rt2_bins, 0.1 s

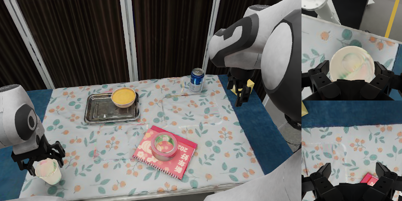R 456 -347 208, 0 0 -100, -100 -4 0, 85. L 270 335 72, -25 -8 -97, -31 95 0, 84. Camera -125 -39 804, 70 0 -72, -3 -100 -3

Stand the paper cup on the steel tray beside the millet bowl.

0 128 128 128 128 128 128 1 128 128 128 128 128 128 36
